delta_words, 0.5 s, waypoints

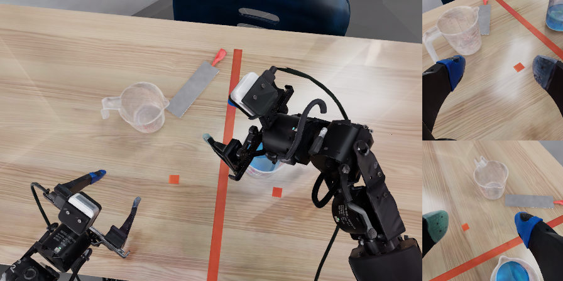R 12 534 207, -75 52 42, 53 8 85, 68. L -158 625 118, 52 35 78, 81 10 -58, 70. Camera 763, 0 95 31, 100 0 0

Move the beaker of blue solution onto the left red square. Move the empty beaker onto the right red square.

R right 40 down 59 near 27 ccw 2 tipright 11 close 12 L right 17 up 11 away 58 tipnear 7 cw 6 tipleft 8 close 11
